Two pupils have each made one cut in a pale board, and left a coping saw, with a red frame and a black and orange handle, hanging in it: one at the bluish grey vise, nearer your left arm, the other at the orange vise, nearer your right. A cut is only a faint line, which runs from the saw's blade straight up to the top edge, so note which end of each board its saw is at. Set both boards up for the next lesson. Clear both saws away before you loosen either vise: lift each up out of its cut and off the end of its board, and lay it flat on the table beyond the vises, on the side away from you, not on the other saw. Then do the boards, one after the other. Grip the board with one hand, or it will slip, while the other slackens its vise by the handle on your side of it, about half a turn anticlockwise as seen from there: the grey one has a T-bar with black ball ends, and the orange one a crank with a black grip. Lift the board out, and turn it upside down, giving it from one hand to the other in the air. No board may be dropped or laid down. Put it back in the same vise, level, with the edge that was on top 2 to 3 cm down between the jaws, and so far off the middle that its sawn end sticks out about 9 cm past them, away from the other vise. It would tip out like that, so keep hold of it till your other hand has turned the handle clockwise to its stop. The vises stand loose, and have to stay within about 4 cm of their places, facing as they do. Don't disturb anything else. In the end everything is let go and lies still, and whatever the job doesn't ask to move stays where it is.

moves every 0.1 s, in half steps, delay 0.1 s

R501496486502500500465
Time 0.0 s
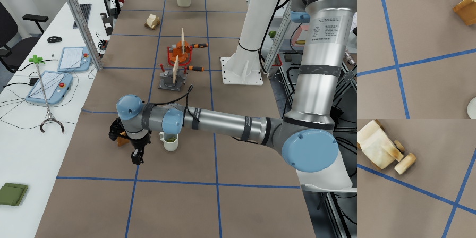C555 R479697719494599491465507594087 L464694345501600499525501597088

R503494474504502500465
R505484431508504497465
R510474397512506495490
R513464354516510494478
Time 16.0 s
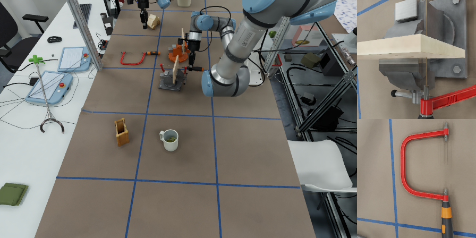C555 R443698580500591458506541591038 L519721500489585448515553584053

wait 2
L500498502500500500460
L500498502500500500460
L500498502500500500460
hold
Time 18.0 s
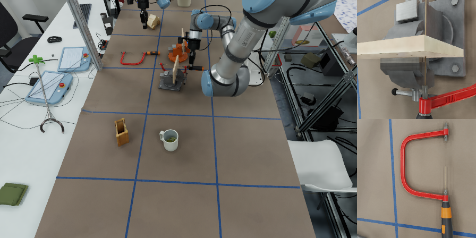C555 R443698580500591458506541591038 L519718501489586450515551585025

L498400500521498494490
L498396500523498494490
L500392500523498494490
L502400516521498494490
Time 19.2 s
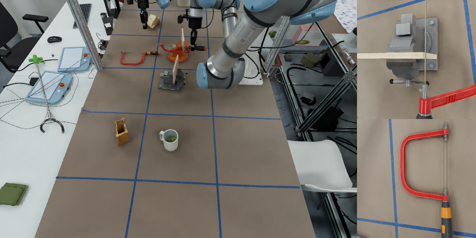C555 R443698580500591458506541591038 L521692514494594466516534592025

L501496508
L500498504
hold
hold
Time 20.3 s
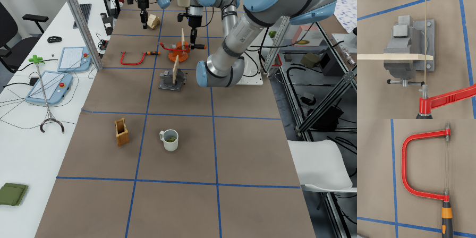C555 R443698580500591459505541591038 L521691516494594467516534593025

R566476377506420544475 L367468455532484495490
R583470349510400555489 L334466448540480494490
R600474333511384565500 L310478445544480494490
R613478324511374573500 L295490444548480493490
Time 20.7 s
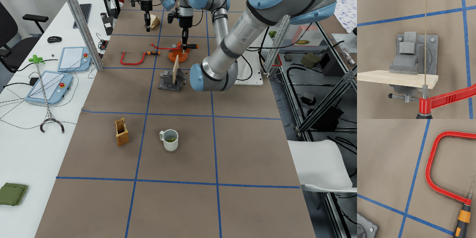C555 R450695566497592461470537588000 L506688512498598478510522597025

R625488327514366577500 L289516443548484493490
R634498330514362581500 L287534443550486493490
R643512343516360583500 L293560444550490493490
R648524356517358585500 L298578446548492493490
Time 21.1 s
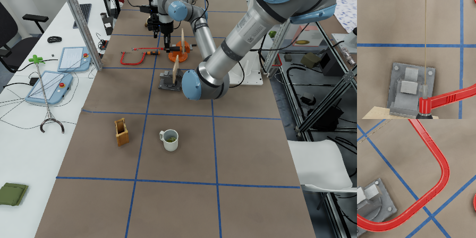C555 R464694545489592462420514558000 L481689506502600498503502600025

R653540378519360587500 L312604449548494495490
R654554396521360588500 L322624450546498495490
R653566418521362590500 L344648451544500498490
R652574434523364592500 L363666453544504498490
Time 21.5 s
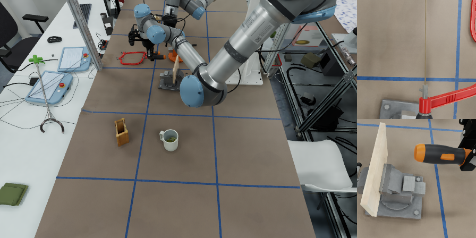C555 R480697531481589460402483510000 L461698502504599516500484599025

R646584455524366594500 L387682459540506500490
R644590470526366596500 L408692463538508500490
R631590483523376590500 L435680472528506501490
R620586492523386584500 L458666480520506500490
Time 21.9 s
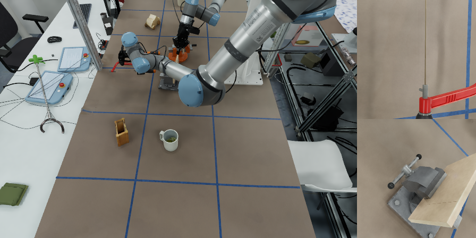C555 R500708523471583453432447449000 L443722497505594534502466594025

R594570499517410569500 L480634486512504501490
R573556503513432553500 L493606493508502499490
R547538503510456535500 L500568496
R528524503506474520500 L502542498
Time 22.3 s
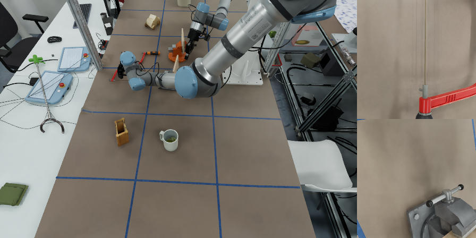C555 R512716522467577446476438426000 L439740495505591540503459591025

R514514503503486510500 L502522500
R506510501502494504500 L502510500
R502506502 L500504500
R502506502
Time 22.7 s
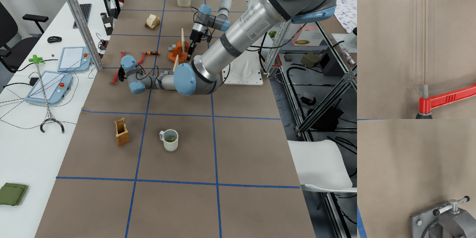C555 R514718522466576445486438423000 L439743495505591541503459591025

R500504502
R500504502
hold
hold
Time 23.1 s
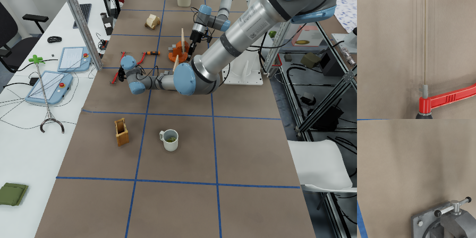C555 R515719522466576445486438423000 L439744495505591541503458591025

hold
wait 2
L502500500500500500514
L500500500500500500514
L500500500500500500514
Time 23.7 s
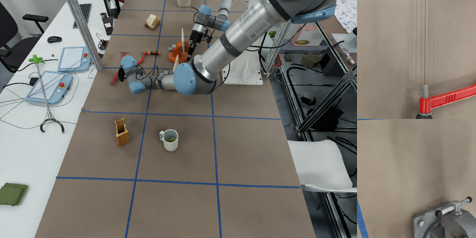C555 R515719522466576445486438423000 L439744495506591541503459591025

L500500500500500500514
L500500500500500500513
hold
hold
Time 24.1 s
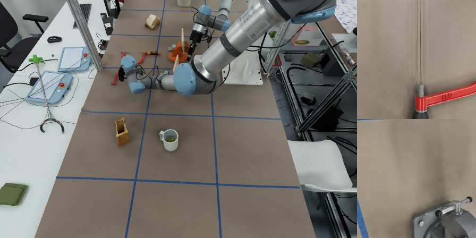C555 R515719522466576445486438423000 L439744495506591541503459591039

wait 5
L499488494
L499474490
L502436478498502502500
L501402466498504502500
L528374459497518506500
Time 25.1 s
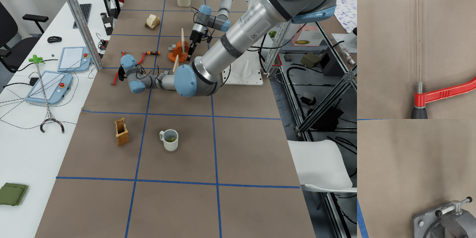C555 R515719522466576445486438423000 L439742494506591541503459591039

L556358456495532509500
L598352458491554513500
L631352461488572517500
L657354466484594522500
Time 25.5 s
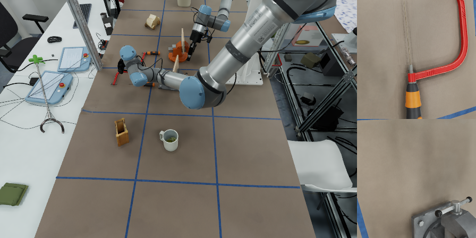C555 R515719522466576445486438423000 L445725489507592538516461591039

L674356468482610526500
L680368476479628530500
L685378481477642534500
L674398491476652537500
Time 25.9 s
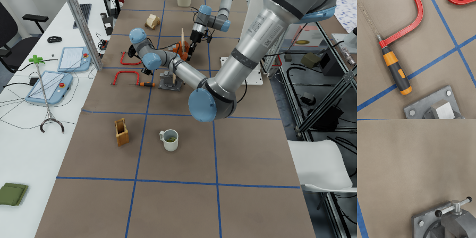C555 R515719522466576445486438423000 L465708486512596527557471577039

L662416496474658537500
L637440502475652535500
L617458506475642533500
L587472507481614526500
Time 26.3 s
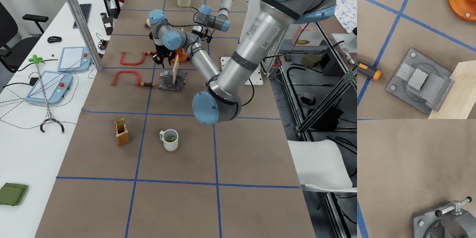C555 R515719522466576445486438423000 L484698486508599510595489528039

L563482510484590520500
L539486508489558513500
L523492506495534509500
L511494505496518504500
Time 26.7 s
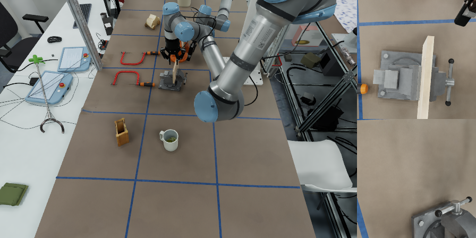C555 R515719522466576445486438423000 L493695487501600501599499489039

L504496504498508502500
hold
hold
hold
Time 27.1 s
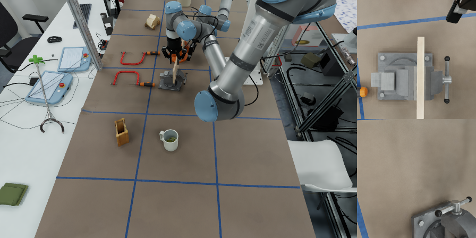C555 R515719522466576445486438423000 L494695487500600500599500483039

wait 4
R501512490 L500510500
R500524482 L498520500
R500556458 L498542502
R502584438 L496564500
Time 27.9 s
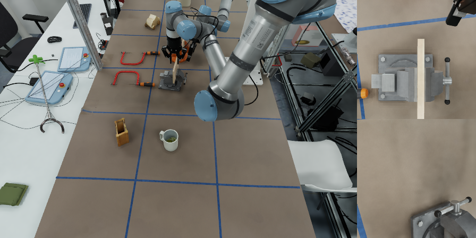C555 R514719522466576445486438423000 L494695488500600500599500483039

R498600424500498502500 L498574500
R496608416 L498578498
R493594426 L500570498
R488576439 L500560498
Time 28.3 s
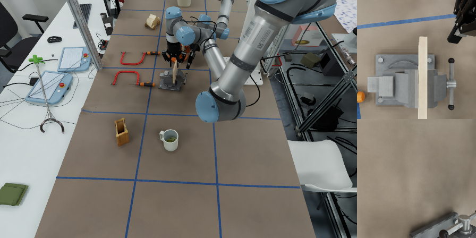C555 R514730513466576445487438423000 L494703488500600500599500483039

R492552459 L500542496
R493532475 L500528496
R499518486 L500518496
R499510492 L500510496
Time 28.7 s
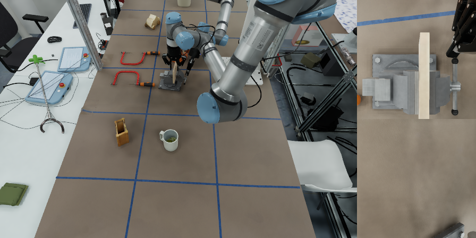C555 R512737507466576444487438423000 L494708488500600500599500483039

R502506496 L500508496
R502504498 L500506496
L500504498
hold
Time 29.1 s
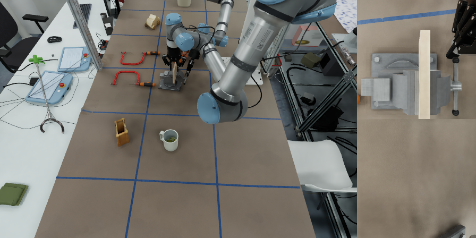C555 R512738506466576445488438423000 L494709488500600500599500483039

hold
hold
hold
L500498500500500500461
L500498500500500500461
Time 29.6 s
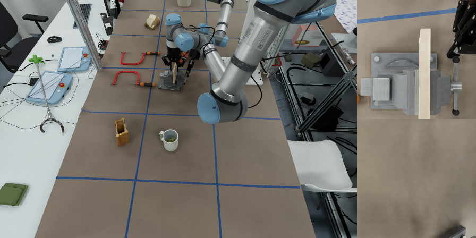C555 R513739506466576445488438423000 L494709488500600500599500483039

L500498500500500500461
hold
L500498502500502500472
L500498502500502500486
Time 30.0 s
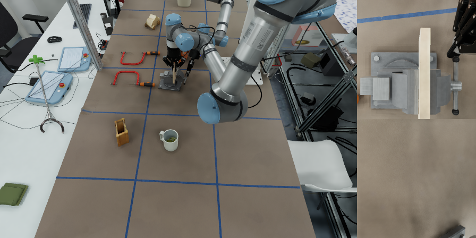C555 R513738506466576445488438423000 L494710488500600499599500483012

L498498502500502500490
L498498502500500500490
L498498502500500500490
hold
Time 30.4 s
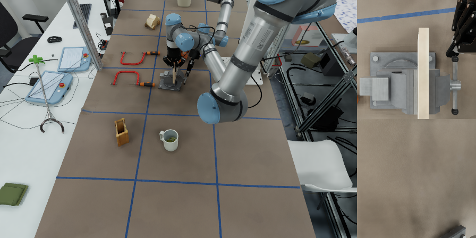C555 R513738506466576445488438423000 L494709488500600499598499483010

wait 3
R500494500
R500488498
R500476496
R499462494
R501454492
R501446488
R502438478
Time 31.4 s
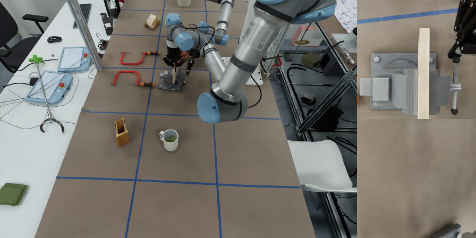C555 R513735506466576445487438422000 L494709488500600499599499483010

R503434470
R500434458
R495434448
R492446439
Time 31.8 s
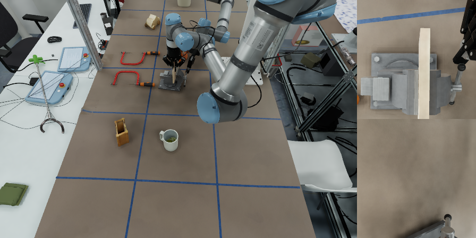C555 R513728503466576445487438422000 L494709488500600499599500483010

R489456431
R486476425
R486494423
R486512423
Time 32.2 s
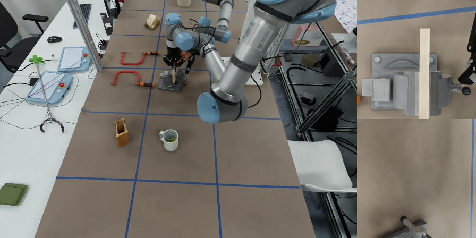C555 R512723495466576445487438423000 L494709488500600499599500483010

R488524423
R491536433
R496548442
R499544470
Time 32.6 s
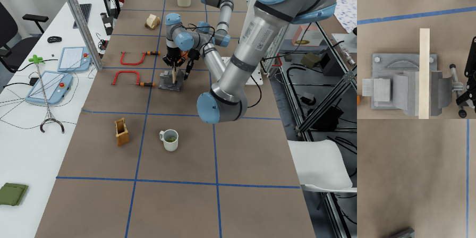C555 R510725487466576445487438422000 L494709488500600499599500483010

R503538492
R504526504
R505516506
R505510506
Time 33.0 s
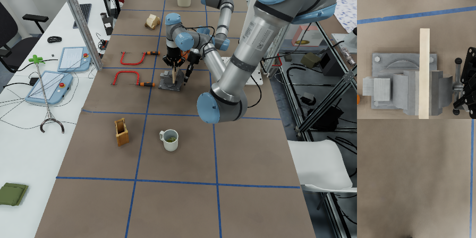C555 R510730484466576445488438423000 L494709488500600499599500483010

R504508504
R504506502
R502504502
hold
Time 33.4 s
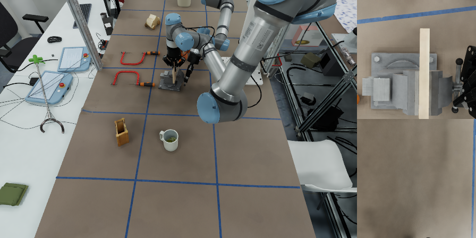C555 R510730485466576444488438423000 L494709488500600499599500483010

hold
hold
hold
hold
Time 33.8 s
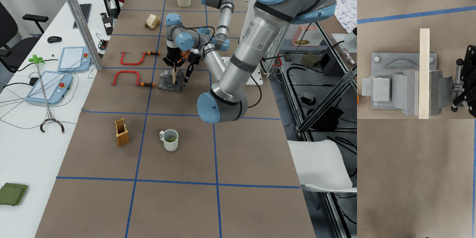C555 R510731485466576445488438423000 L494709488500600499599500483010

hold
R502486504 L500486500
R505472508 L500472500
R512440523500500500540 L500446500
R520408536500500500540 L498422500
R535380567500500500540 L496410484512500501491
R546360596500500500540 L493406469524500502491
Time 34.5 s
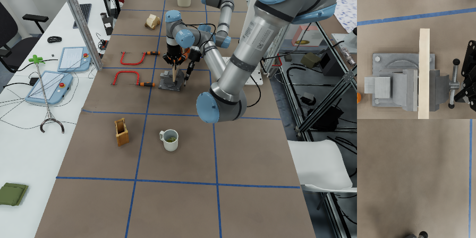C555 R512725487466576445487438422006 L494704488501600499598499483010

R556346619500500500527 L493412452542500502491
R562338635500500500513 L494420438557502502491
R564332640 L500428442569502503491
R565326642 L509434445575502503491
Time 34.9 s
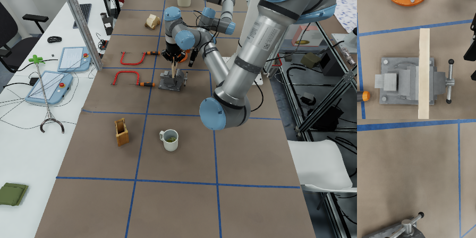C555 R517711498466577445487439422040 L493695484500599511598502483010

R562320638498498502500 L518438456579502502490
R560314635499496506500 L525440465578502500491
R548314618498482522500 L530446475578504500491
R538314601498468536500 L535448484578504498491
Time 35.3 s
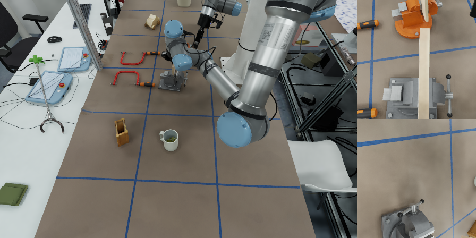C555 R525687517466576445488438422040 L494687479499589546598509484010

R521342566496450559500 L540450494578504498491
R508368537493434575500 L544450500580504498491
R495394509493420591500 L549450507584504498491
R487414489492408603500 L554450513586504497491
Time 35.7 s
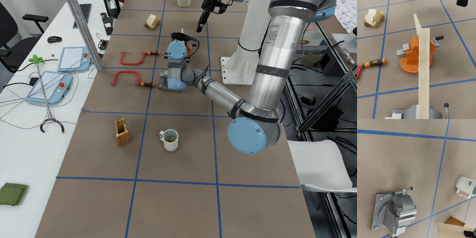C555 R528668526462568437516438423040 L499680478500569572598514486010

R477432474491402613500 L561448522592504497491
R472448463492398617500 L567446527598504496491
R469460453490396622500 L572442537604506496491
R467468447490396622500 L577440543608506495491
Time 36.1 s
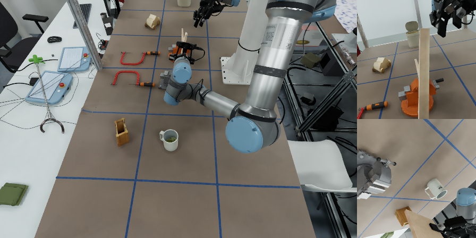C555 R527660524464551422562451439040 L504675481501543590598518490010

R469474447489402616500 L577442545604506496491
R469478449491408609500 L573446543598506494491
R476484458491426587500 L558458534580504494491
R481486468493442569500 L545468526562504496491
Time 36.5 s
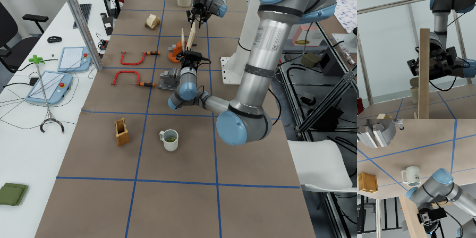C555 R523657516483533407598494480040 L515668487505495600598520496010

R486490479494462545500 L528480515540502496491
R491492489497476526500 L517488510524500498491
R495492494497488514500 L509494505514500499491
R498494496499494508500 L502498504506500499491
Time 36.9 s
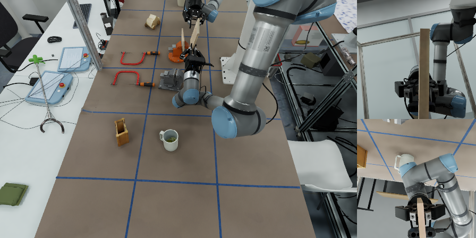C555 R521656513494528404599516499040 L519665489506475597598519499010

R498494498
R498494498
R498494498
R498496500
